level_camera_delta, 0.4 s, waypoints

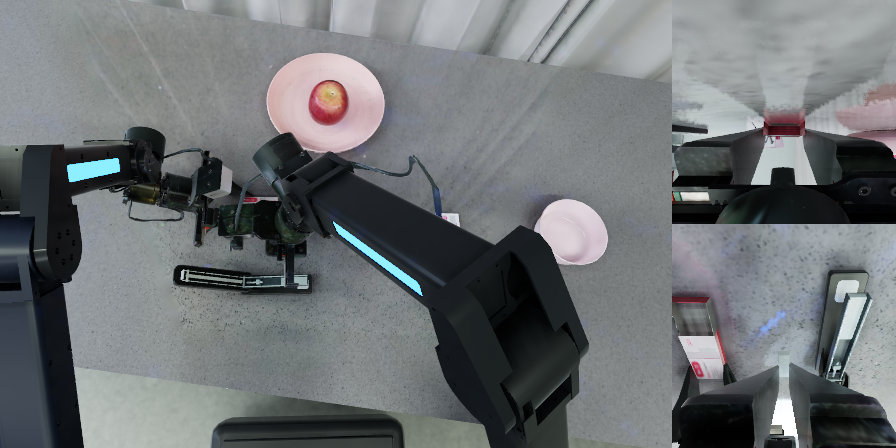R -56 649 193, -33 95 -2, 3 -1 -100, 7. L -119 702 278, 88 48 1, -2 0 100, 36. Camera 715, 6 94 33, 100 -6 0

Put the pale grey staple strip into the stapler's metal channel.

R494502472501501498495 L500500500500500500496
